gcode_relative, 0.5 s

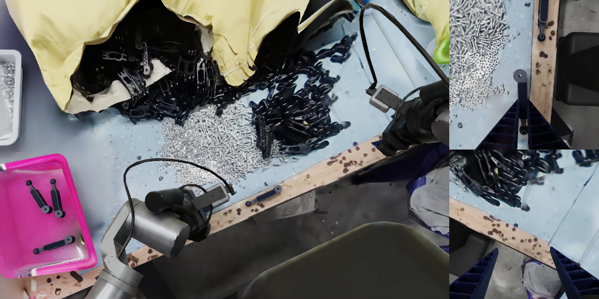R 249 -405 132, 23 12 -96, 46 -89 0, 79. L 260 50 51, 2 -37 -93, -100 -6 0, 13. Camera 185 28 1095, 18 -8 -98, -42 -91 0

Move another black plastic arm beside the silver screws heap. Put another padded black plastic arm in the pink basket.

T1 G91 G1 X0.0 Y0.0 Z0.0 A0.0 B0.0 C0.0 S80.1
T2 G91 G1 X53.5 Y114.3 Z71.3 A-0.2 B-0.3 C29.6 S0.0
